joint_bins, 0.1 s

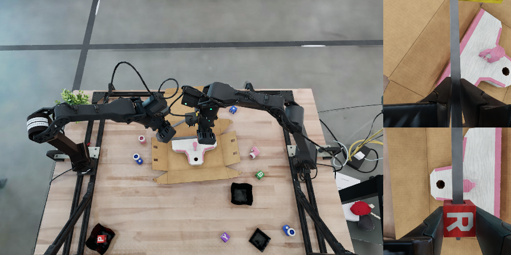R joints -17 122 113 -74 -17 -18, 80 -27 158, -25 21 -95, 97 6 -24, 26. L joints 20 89 61 -31 3 -18, 124 101 142, 13 -52 -84, -80 -55 22, 9. Camera -305 10 1041, 43 0 -90, -1 -100 0

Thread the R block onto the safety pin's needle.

128 127 126 129 128 128 134 128 128 128 128 128 128 0
